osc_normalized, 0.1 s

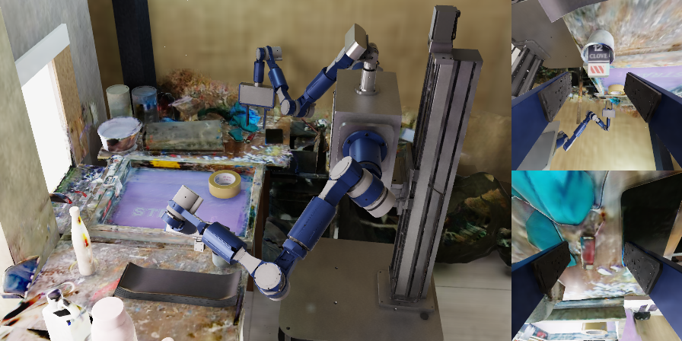R 407 -582 175, 3 17 -99, -99 11 -1, 66. L 408 283 291, -17 -68 -72, 98 -18 -6, 68. Camera 110 1492 1367, 12 -82 -56, -99 -14 0

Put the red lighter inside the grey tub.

[0.025, 0.002, 0.008, 0.048, 0.003, -0.030, -0.50, 0.000, 0.000, 0.000, 0.000, 0.000, 0.000, -0.59]
